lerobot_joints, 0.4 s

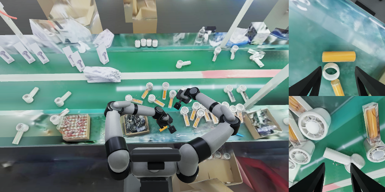R joints -72 54 -79 -88 -32 -17 -58, 483 -260 139, 20 -16 -97, 60 80 -1, 39. L joints -75 8 -97 -95 0 18 -56, 301 -110 70, -12 -7 -99, -51 86 0, 51. Camera -100 47 1196, 51 -1 -86, -1 -100 1
{"right_j1.pos": -71.9, "right_j2.pos": 53.6, "right_j3.pos": -79.0, "right_j4.pos": -88.1, "right_j5.pos": -32.3, "right_j6.pos": -16.9, "right_j7.pos": -58.5, "right_grip.pos": 43, "left_j1.pos": -75.0, "left_j2.pos": 8.2, "left_j3.pos": -96.7, "left_j4.pos": -95.2, "left_j5.pos": 0.2, "left_j6.pos": 18.1, "left_j7.pos": -55.8, "left_grip.pos": 57}

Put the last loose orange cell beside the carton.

{"right_j1.pos": -71.9, "right_j2.pos": 53.6, "right_j3.pos": -79.0, "right_j4.pos": -88.1, "right_j5.pos": -32.3, "right_j6.pos": -16.9, "right_j7.pos": -58.5, "right_grip.pos": 45, "left_j1.pos": -78.6, "left_j2.pos": 10.6, "left_j3.pos": -94.3, "left_j4.pos": -98.6, "left_j5.pos": 2.4, "left_j6.pos": 17.8, "left_j7.pos": -58.0, "left_grip.pos": 53}
